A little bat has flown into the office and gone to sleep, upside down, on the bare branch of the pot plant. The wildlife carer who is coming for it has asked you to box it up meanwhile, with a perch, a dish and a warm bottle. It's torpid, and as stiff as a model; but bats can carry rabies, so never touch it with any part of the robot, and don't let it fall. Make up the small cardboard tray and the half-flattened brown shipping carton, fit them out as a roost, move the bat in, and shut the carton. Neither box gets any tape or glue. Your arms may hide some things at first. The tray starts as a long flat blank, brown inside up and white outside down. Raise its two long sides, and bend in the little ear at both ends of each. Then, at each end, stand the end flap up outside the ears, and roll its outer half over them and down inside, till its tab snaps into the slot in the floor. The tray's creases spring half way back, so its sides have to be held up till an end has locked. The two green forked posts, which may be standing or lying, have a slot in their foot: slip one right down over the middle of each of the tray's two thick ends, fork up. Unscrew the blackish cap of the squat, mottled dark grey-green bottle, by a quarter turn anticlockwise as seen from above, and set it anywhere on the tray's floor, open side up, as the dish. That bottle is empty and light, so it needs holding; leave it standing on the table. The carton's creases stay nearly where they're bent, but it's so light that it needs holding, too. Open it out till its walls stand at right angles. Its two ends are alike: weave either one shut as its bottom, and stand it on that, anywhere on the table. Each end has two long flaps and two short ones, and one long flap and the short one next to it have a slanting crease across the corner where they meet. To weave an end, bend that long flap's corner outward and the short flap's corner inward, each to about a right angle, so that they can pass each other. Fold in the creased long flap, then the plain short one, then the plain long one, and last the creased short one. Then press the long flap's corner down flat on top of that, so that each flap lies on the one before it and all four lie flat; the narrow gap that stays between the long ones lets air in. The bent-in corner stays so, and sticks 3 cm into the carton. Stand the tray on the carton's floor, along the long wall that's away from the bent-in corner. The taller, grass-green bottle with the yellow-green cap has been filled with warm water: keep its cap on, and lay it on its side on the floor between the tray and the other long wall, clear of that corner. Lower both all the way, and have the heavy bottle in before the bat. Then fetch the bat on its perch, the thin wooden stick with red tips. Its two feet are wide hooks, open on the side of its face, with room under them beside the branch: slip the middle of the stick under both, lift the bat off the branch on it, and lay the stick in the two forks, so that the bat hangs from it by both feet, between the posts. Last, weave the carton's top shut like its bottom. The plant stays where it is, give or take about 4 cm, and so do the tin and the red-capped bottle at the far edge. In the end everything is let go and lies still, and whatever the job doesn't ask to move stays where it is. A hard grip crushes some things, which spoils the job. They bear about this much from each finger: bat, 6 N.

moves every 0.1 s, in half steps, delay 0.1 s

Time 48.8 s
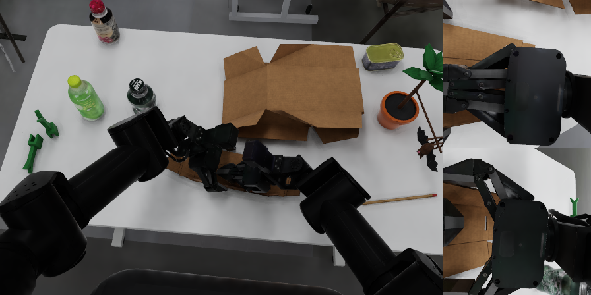C567 R499720321418555518521499598000e564642243 L508724322565574481480493402107e437636269

R503512492 L494496497504502500495
R503512492 L494494499504500500493
R503512492 L494494497504500500495
R503512492 L496496496
R503512492 L496500496
